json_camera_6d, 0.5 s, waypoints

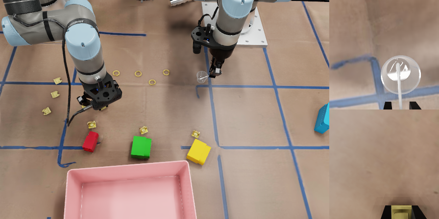R -210 -15 901, -5 49 87, -83 46 -31, 21. L 169 -129 947, -6 49 87, 13 -86 50, 18. Camera 804, 6 -49 -87
{"right": {"position": [-0.210, -0.015, 0.901], "rotation": [0.548, 0.744, -0.383, -0.835, 0.457, -0.307], "gripper": 0.021}, "left": {"position": [0.169, -0.129, 0.947], "rotation": [-0.989, -0.146, 0.016, 0.135, -0.857, 0.498], "gripper": 0.018}}

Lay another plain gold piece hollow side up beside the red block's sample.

{"right": {"position": [-0.210, -0.016, 0.902], "rotation": [0.547, 0.745, -0.382, -0.836, 0.456, -0.306], "gripper": 0.036}, "left": {"position": [0.169, -0.129, 0.949], "rotation": [-0.989, -0.145, 0.013, 0.132, -0.858, 0.497], "gripper": 0.000}}
